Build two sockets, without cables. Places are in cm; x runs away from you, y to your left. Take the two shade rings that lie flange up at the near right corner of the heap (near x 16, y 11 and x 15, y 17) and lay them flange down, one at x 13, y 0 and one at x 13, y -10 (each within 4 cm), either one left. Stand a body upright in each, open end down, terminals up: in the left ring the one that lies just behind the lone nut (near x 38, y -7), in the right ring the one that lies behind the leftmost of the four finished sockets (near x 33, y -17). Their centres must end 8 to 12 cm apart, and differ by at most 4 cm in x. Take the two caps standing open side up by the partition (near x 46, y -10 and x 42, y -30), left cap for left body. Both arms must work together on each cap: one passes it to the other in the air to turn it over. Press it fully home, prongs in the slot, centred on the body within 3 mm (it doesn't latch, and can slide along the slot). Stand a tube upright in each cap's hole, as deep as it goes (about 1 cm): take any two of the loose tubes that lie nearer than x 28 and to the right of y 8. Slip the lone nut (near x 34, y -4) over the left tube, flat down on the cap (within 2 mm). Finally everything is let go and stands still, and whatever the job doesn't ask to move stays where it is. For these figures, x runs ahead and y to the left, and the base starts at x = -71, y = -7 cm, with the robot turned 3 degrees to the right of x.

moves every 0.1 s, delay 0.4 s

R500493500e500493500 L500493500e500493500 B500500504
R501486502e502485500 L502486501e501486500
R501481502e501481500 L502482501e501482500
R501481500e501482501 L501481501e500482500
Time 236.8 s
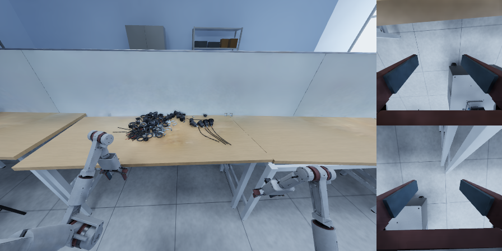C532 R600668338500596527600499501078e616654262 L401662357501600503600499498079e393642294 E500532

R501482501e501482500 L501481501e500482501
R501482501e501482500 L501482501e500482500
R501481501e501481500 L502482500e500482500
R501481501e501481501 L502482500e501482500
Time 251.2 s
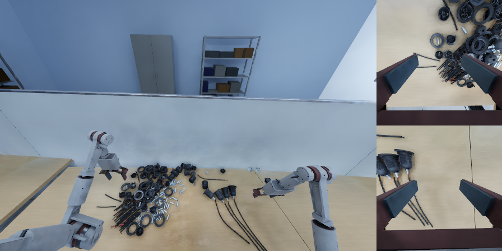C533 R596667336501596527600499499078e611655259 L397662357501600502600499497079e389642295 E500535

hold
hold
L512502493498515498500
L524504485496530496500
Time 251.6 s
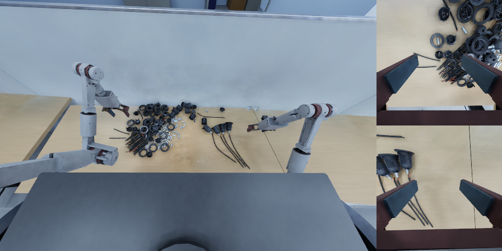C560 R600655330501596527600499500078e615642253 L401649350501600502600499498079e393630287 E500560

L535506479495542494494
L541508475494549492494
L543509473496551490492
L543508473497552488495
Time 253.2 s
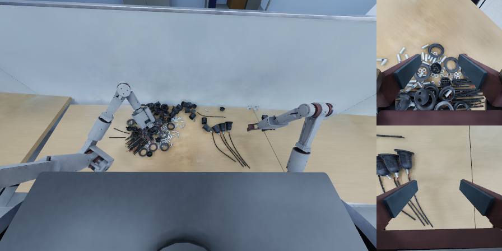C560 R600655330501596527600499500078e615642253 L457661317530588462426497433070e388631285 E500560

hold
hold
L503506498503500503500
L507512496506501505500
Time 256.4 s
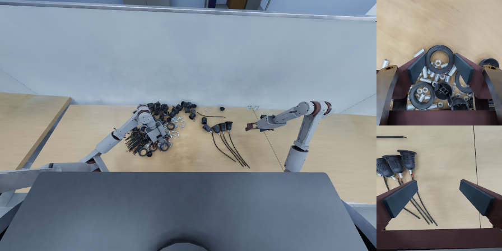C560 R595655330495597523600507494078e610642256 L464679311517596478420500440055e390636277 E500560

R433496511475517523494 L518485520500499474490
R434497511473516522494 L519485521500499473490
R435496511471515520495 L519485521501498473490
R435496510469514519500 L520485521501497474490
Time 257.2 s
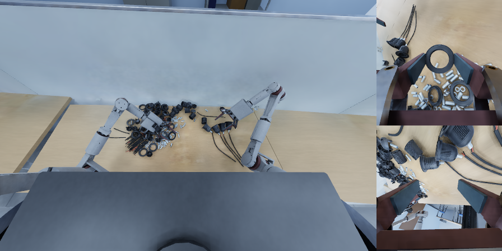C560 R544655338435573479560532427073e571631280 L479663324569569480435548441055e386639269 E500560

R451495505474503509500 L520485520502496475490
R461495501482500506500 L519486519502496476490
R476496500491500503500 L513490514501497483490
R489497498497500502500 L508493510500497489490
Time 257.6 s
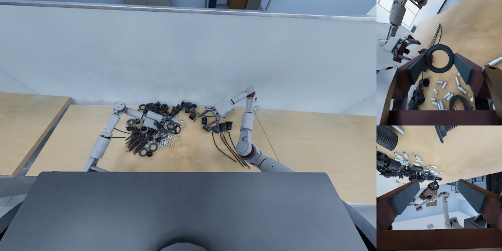C560 R517654343418541461543501410073e564622290 L488657333592537485462572442055e391642262 E500560

R496499499e502502498 L504496505500499495490
L502499501
hold
hold
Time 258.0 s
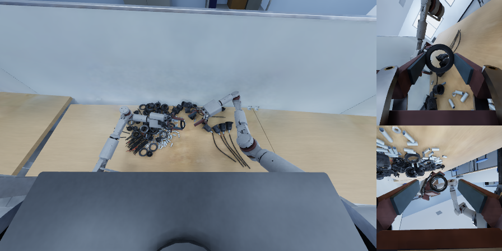C560 R504653343415526454543484411073e564617295 L494652339599508490487581442055e400643261 E500560

hold
hold
hold
R493500497501501499500
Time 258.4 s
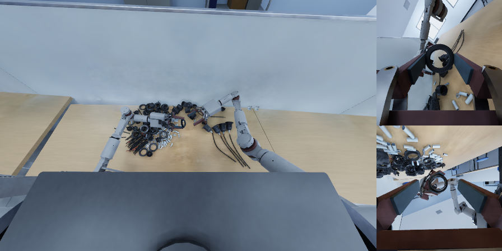C560 R503652343414524454543484411073e564618295 L495652340599505490490581442055e402643262 E500560

R487500494501501497500
R481500491501501497500
R478500490501502497500
R481500491
R485500493e496507489
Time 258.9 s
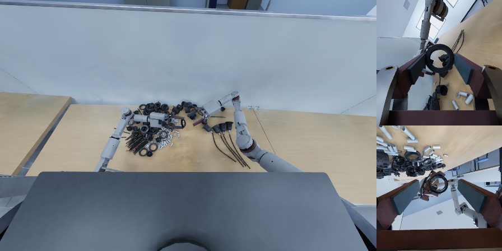C560 R501652343414526455542484411073e562618293 L495652340599505490490581442055e402643262 E500560

R491500496e503507493
R498503497
R500501499500500499460
R500500499500500499460
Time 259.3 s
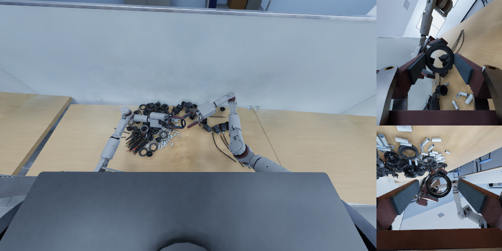C560 R493652339414529457539483410073e555619288 L495652340599505490490581442055e402643262 E500560

R500500499500500500460
R500499500500500500460
R500500500500500500460
R500500500500500500460
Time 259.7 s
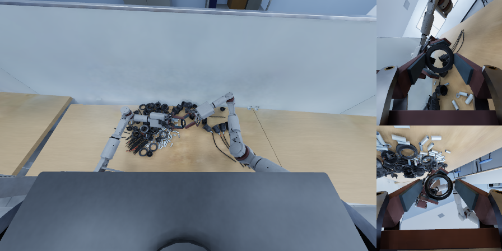C560 R492653339415530457539483410059e556621287 L495652340599505490490581443054e402643262 E500560

hold
hold
hold
hold
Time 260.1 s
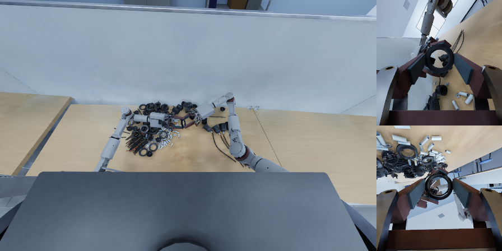C560 R492653339415530458539483410054e556621287 L495652340599505490490581443054e402643262 E500560

L500499500500500500514
L500499500500500500514
L500499500500500500512
hold
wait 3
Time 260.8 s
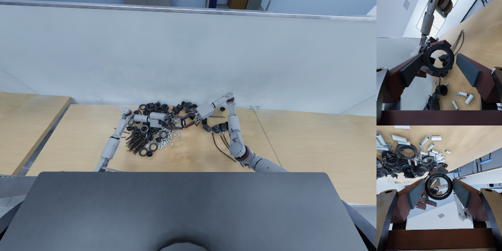C560 R492653339415530458539483410054e556621287 L495652340599505490490581443065e402643262 E500560

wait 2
L492497496
L483494493
R503502496513493503490 L475496489505501507500
R506505491526487507490 L470499484509503513500
R508508487535480510490e513508498 L467505481515508523500
R510510485541474512490e516509498 L467512478520512531500
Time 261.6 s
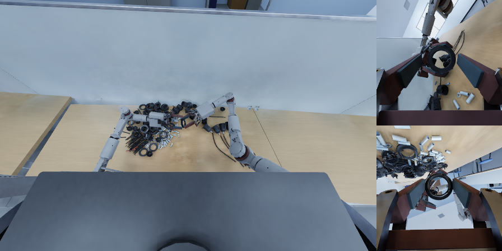C560 R492653339415530458539483410054e556621287 L493650339599505490490581443067e400643261 E500560

R513512484542471512490 L467512478522516533500
R511510484540469514490 L466513477521518534500
R511510484538467515490 L466513478519521534500
R512510485537466516490 L466513477517523534500
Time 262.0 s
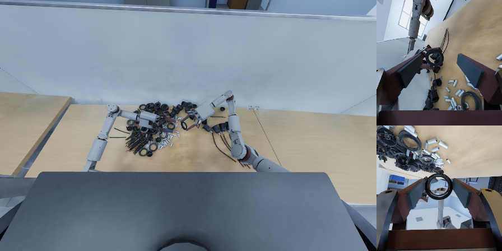C560 R494655334421539453559527424054e558623286 L481652332594532485465584458067e388642260 E500560

R511510485534464517490e517504503 L466512478514525534500
R511510484532462517490e517504504 L467511478512526534500
R514512485530461517490 L468510480509527533500
R512510485529460518490 L470511480505527532500
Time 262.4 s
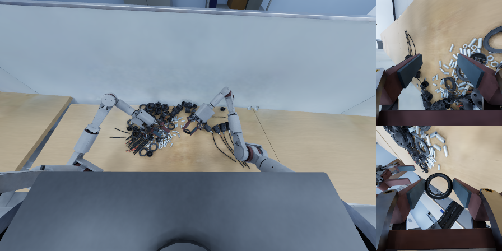C560 R499660327435553446569572488054e563626286 L466658321559578479420560497067e377634273 E500560

R512510485526458518490 L477512485503520524500
R512510485524457518490 L485512490501515517500e527508499
R511509485521456519490 L491510495500508509500e523516487
R511509485519454519490 L502508496
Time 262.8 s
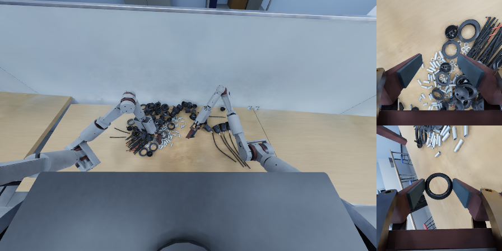C560 R503664321451565441532576557054e569627287 L451664312505598479408513538067e379626290 E500560

R512510485516453519490 L501504498
R512510485513453519490 Le511510489
R512509485510453519490 Le514513486
R512509485509452519490 L502500498
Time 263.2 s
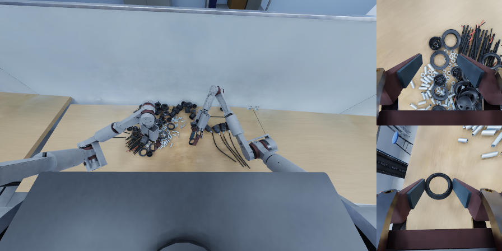C560 R508668314470574440463549579054e572627288 L445668308480597483416493554067e389627292 E500560

R510510488506460515490
R508512491503468511490 Le509506492
R504513495501482506490 Le513510488
R502513498500493502490 L502500498
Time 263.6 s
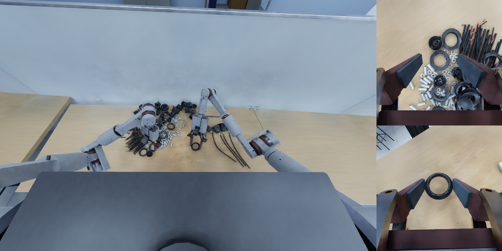C560 R513672307491580440408515535054e575627291 L445669308481597483416493554067e392630288 E500560

R501510499
R500506499
R500502500e505499502 Le510507491
Re505498503 Le510506492
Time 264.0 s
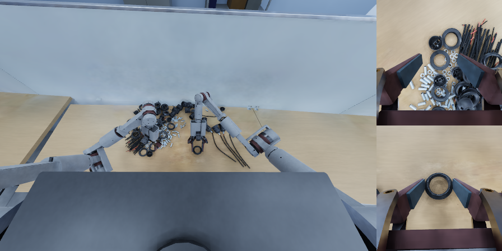C560 R515677304502582442400501498054e576626292 L445669308481597483416493554067e394632286 E500560

hold
hold
hold
R500500500500501500517 L499507502502500499500
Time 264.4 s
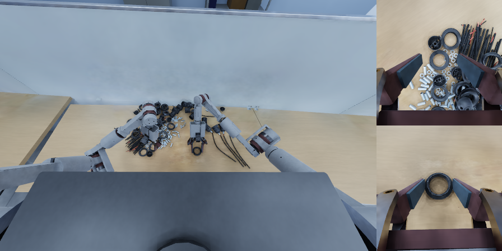C560 R515680304503582442400500495054e577626292 L445669309480597483416493554067e395633285 E500560

R500500500500500500517 L500515503504501498500
R500500500500500500515 L498520503504501498500
R499499500500500500505 L498521503504500498500e493509481
R500489503 L498517502503500499500e499510480
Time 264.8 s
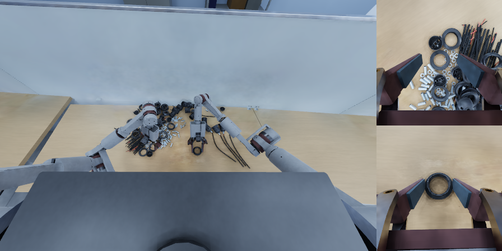C560 R516680304503582442400500496054e577626293 L445670309481597483416493553067e395634283 E500560

R500479506 L499514500
R499477507 L500508500
R499478507 L500504500
R500487504 L500501500501500500495e505504493
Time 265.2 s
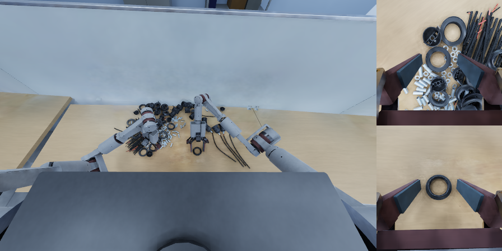C560 R516679304503582442400500496069e577625293 L444678310483598489416492554067e391636279 E500560

R499496501 L500500500501500499495e505504493
L501500498500500499495
L500500500500500500490
L500500500500500500490
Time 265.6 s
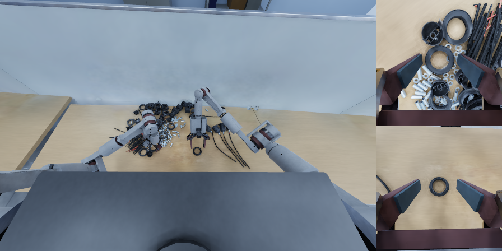C560 R516671307503582442400501496069e576623296 L445681311484598490416492554067e391637276 E500560

L500499500500500500490
L500499500500500500490
L500500500500500500495
L500500500500500500495
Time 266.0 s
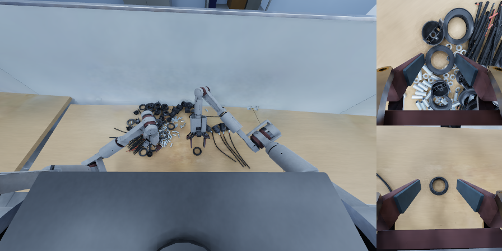C560 R516670307503582443400500496069e576622297 L445681310485598491416492554058e392638275 E500560

L500499500500500500495
L500499500500500500505
hold
hold
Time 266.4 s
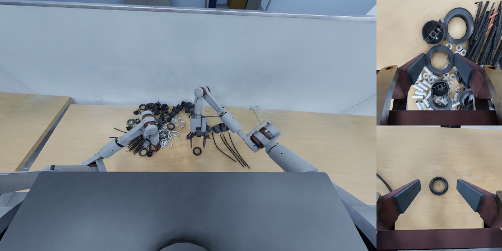C560 R516670307503582443400500496069e576623296 L445681310485598491416492554054e392638275 E500560

R499497504499514495500 L500492500500500500490
R498495507498527490500 L500484500
R497492509495538486500 L507480504499496494490
R497490511492545483500 L514478508498493489490
R497490513488546481500 L521481513497488483490
R497491513486546481500 L528484516496484479490
R496490513484545481500 L529485518494482477490
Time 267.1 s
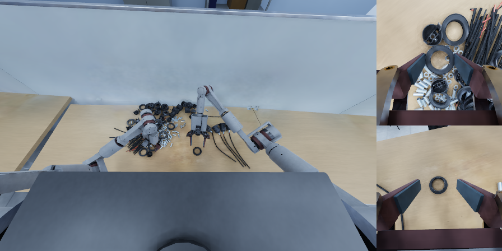C560 R515669309495581441404512524069e576623295 L445677310486599490416494553054e393638275 E500560

R496490512482544481500 L531485518492483476490
R496491512479543480500 L530485518491483476490
R496491512476541480500 L530486518490483476490
R496491513474540481500 L530486518488484476490
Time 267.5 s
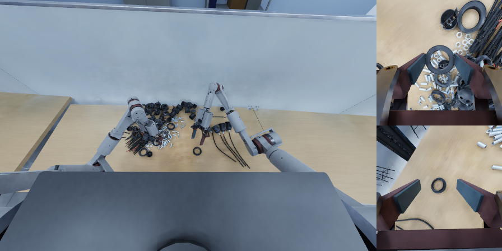C560 R513665314475574438449545574069e576625292 L455669316514598485409519536054e397639273 E500560

R496492513472539481500 L531485518487485476490
R496493512470537481500 L530485518485486477490
R496492513468535481500 L530486517484488477490e509499498
R496493513465533482500 L530485518484489477490e504499500
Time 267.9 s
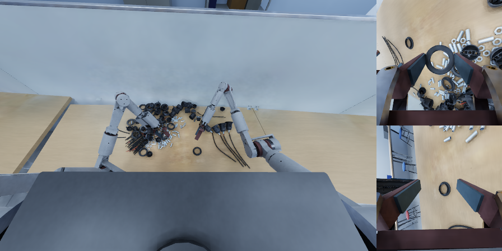C560 R512661320456564437518575564069e575627290 L468664324552583480417554510054e405641268 E500560

R496493513464532482500 L527486518483489477490
R497493513462530482500 L527486517483491478490
R497494513461529484500 L527486517484493479490
R496495513459526485500 L520489513488495485490e498498504
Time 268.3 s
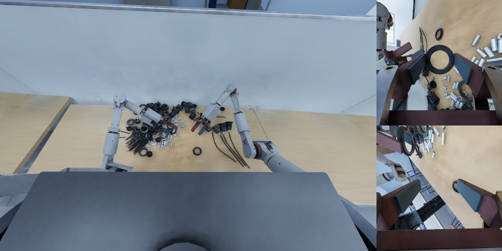C560 R511658325439551440563578502069e573627289 L482658330581554478442579480054e412641266 E500560

R496495512457524485500 L513493508492497490490e489500503
R497495513455522486500 L504499502496499496490
R497495513455521487500
R497495513454517488500
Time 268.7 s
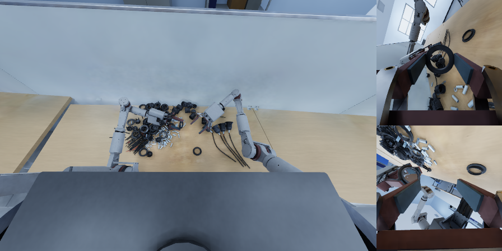C560 R509656331424536446565539435069e572626288 L493652337596521480472585455054e417640267 E500560

R496496513454515490500 Le485500502
R493496509465511493500 Le482501502
R491496506475507496500 L498502499
R491497502487503498500
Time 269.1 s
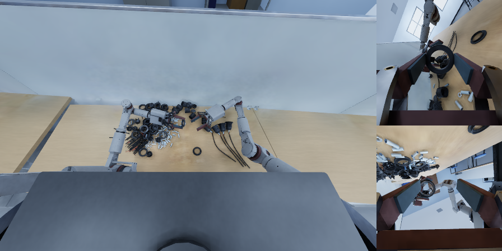C560 R508654336414519453540470413069e572626288 L495652339597514481478583450054e415641267 E500560

R493497500497501500500
R496498499
Le490500501
Re505501500 Le491500501
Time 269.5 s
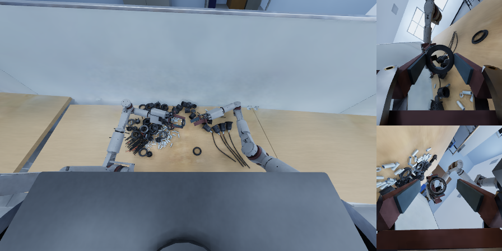C560 R505653340409508460523429433069e571626289 L495651339597514481478584450054e411641268 E500560

Re505501500
hold
hold
hold
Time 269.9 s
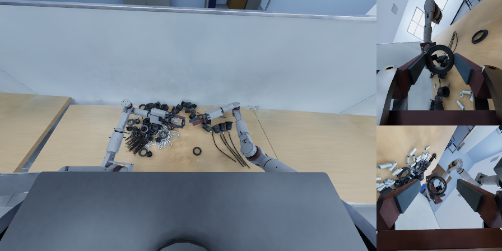C560 R503652340408507461523429434069e570626288 L495651339597514481478584450054e410641268 E500560

hold
hold
hold
hold
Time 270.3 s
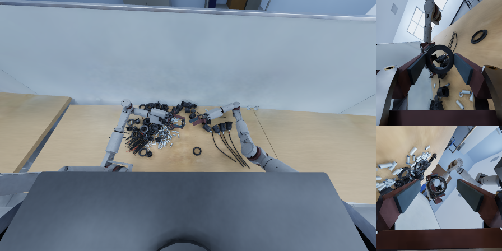C560 R503652340408507461523428434069e571626288 L495651339597514481478584450054e409641268 E500560

R492499500500498500500
R485498500501495499500
R480497499502494499500
R477496499502493500500
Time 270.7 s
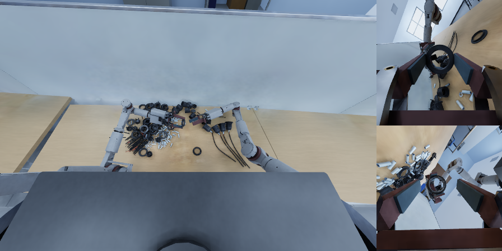C560 R503652340408507461523429434069e571626288 L495651339597514481478584450054e409641268 E500560

R481497497501495500500
R486496498
R491497499
R495498499
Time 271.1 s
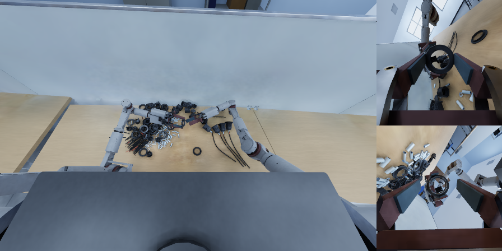C560 R497652339411508455527429435069e570623292 L495651339597514481478584450054e409641268 E500560

R498499500500499500460
R499499500500499500460
R500499500500500500460
R500500500500500500460
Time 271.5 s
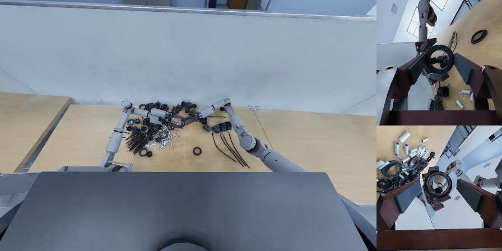C560 R492651339413508452529430435069e569620295 L495651339597514481478584450054e409641268 E500560

R500500500500500500460
R500499501500500500460
hold
hold
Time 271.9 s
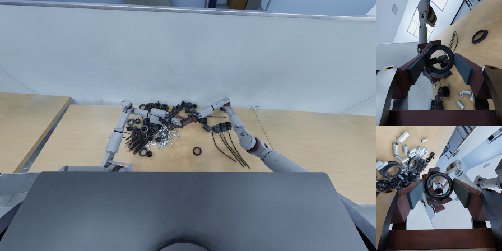C560 R491651338413508451529429436054e569620295 L495651339597514481478584450054e409641268 E500560

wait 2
L500499500501500500514
L500499500501500500514
L500499500500500500512
hold
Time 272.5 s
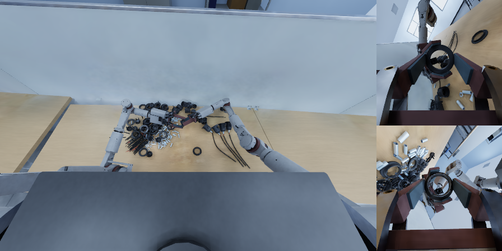C560 R491651338413508451529429436054e569619295 L495651339597514481478584450054e409641268 E500560

hold
hold
hold
hold
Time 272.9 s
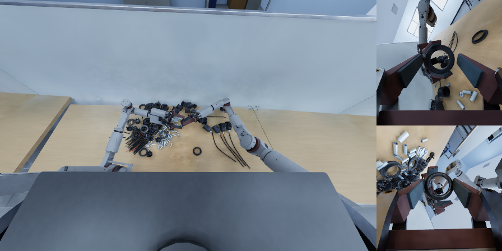C560 R491651338413508451529429436054e569619295 L495651339597514481478584450067e409641268 E500560

hold
L493496497
L485493493
R500503495515499504490 L474492492495501505500
R500506491529499508490 L465493492491502509500
R498510485540496510490 L454497495484502518500
R498513482549494511490 L447501498478502525500
R498513481551491511490 L443501501477501529500
